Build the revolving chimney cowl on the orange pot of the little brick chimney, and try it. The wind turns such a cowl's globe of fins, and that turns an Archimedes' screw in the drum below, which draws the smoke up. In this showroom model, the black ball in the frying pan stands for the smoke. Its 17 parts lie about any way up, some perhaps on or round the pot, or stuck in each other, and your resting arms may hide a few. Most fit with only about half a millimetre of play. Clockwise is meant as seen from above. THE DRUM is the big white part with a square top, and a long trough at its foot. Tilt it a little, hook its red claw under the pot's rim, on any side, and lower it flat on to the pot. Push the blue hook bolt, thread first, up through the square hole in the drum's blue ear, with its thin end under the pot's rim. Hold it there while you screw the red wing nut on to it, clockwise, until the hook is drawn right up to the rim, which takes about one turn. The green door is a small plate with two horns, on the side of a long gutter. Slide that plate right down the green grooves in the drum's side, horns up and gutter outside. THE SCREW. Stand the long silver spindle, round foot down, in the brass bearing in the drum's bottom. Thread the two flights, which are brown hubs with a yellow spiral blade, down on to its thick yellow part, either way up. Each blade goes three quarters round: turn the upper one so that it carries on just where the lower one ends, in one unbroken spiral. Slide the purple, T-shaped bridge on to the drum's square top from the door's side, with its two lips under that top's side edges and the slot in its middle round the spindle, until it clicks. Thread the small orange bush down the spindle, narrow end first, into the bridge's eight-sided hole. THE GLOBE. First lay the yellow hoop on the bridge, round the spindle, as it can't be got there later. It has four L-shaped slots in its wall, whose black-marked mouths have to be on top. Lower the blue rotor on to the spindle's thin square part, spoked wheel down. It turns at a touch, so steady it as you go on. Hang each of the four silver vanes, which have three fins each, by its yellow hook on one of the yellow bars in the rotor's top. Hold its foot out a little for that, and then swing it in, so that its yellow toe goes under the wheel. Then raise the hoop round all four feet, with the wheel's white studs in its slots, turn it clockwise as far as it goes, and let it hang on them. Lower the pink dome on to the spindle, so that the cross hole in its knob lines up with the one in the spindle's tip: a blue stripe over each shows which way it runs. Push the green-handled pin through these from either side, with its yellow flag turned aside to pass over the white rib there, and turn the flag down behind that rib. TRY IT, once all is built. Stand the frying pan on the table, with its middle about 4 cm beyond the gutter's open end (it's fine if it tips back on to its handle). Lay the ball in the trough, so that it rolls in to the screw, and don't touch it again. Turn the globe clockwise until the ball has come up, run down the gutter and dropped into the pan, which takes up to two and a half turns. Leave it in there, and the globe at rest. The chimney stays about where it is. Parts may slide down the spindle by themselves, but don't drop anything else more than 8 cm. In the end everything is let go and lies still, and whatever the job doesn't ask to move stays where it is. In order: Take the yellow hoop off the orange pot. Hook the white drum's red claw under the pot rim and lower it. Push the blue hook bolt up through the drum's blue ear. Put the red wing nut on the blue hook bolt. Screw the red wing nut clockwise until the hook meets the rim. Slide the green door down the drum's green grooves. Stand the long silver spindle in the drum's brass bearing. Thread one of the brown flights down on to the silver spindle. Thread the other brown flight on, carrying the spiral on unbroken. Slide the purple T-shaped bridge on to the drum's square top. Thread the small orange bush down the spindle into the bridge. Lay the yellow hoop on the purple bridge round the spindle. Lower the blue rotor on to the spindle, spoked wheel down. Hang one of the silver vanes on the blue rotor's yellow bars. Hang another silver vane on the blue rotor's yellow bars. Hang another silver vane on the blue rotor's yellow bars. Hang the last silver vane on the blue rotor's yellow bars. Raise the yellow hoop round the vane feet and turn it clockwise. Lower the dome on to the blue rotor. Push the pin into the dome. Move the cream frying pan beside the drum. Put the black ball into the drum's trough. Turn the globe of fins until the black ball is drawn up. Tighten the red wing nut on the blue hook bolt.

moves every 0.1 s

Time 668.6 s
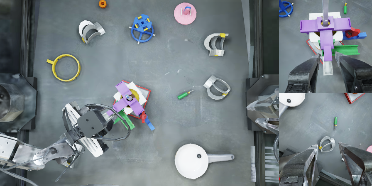C586 R571624248455589494442476578037 L482646249558569542559499420025

hold
L495493495
L490485491
L486480491501502502500
L484477493502504503500
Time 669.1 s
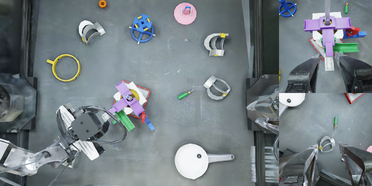C586 R571624248455589494442476578037 L480643248557570544560501420025

L483481504505505507519
L482484513508506510519
L478491523511509515511
L475497530513510519500
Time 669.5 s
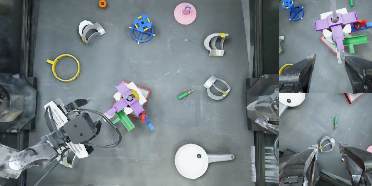C586 R571624248455589494442476578037 L474637251552572546551517416043

L473501535513511523500
L470504537513512525500
L469506536512514526500
L467506533511515527500
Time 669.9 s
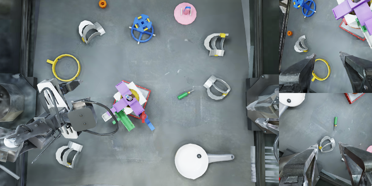C586 R571624248455589494442476578037 L465637264538577551527544414043

L469506531508515527500
L471506529507516527500
L478506528504516527500
L486505526503517527500
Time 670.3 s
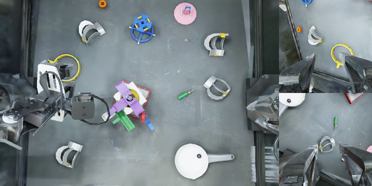C586 R571624248455589494442476578037 L455638276521582553486556419043

L500505528501516525500
L512505530499517524500
L521509537497517522500
L527511543496517521500
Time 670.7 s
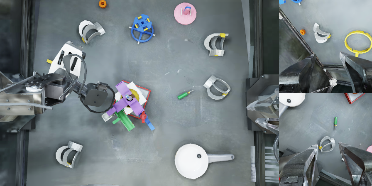C586 R571624248455589494442476578037 L458640286508586551454548425043

L529514549495517519500
L528517554494517518500
L524522559493517517500
L520524562493517516500
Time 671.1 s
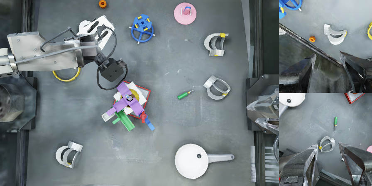C586 R571624248455589494442476578037 L467645305496589545427529438043

L513526564492517513500
L509527563492516512500
L504529559492514509500
L500529554493512507500
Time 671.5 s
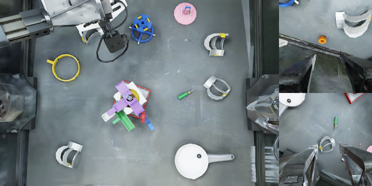C586 R571624248455589494442476578037 L470657331488592538411507455043

L498526542495510504500
L497525533496507503500
L500521522497505501500
L500518515498503499500
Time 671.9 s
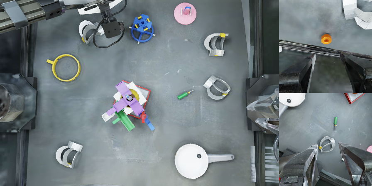C586 R571624248455589494442476578037 L469665342486593535407500463043

L500510508
L502503502
L502498499
L502498498
L502498498
L502498497
L502497498
L502498497
L502498498
L501498498
L502498498
L502497498
L502497498
L502497498
L501498498
L502498497
L502497498
L502497498
L502497498
L502498497
L502498497
L502497498
L502497498
L502497498
L502497498
L500505499499501499500
